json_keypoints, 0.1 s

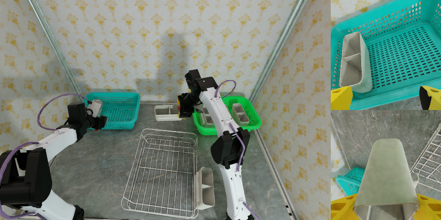R 481 -95 212, 27 40 -88, -94 -8 -33, 51. L 468 333 172, 84 0 -54, -17 -95 -26, 68. Camera -100 -41 810, 70 2 -72, 3 -100 0
{"right": {"points": [449.0, -143.1, 317.0, 514.8, -92.3, 223.4, 447.8, -98.1, 200.3]}, "left": {"points": [366.7, 333.3, 236.6, 460.4, 291.0, 160.6, 475.4, 374.7, 183.4]}}

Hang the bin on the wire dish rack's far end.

{"right": {"points": [454.4, -161.6, 301.8, 493.6, -112.3, 198.5, 463.6, -112.1, 191.8]}, "left": {"points": [388.8, 353.3, 234.3, 483.3, 312.1, 158.4, 493.2, 398.9, 176.1]}}
